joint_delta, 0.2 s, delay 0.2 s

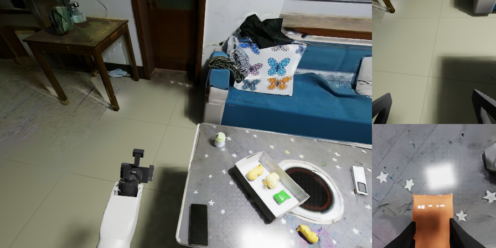R joints 44 -35 -37 95 -46 -46 6, 263 -710 107, 46 -18 -87, -39 -92 -1, 33. L joints -5 8 -1 -97 -1 41 0, 596 275 115, 77 7 -64, -3 -99 -15, 89. Torso joints -205. Base. Camera 158 61 856, 69 1 -72, 1 -100 0

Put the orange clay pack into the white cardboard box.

R505482545541500501493467 L500500500500500500500501 B500500500
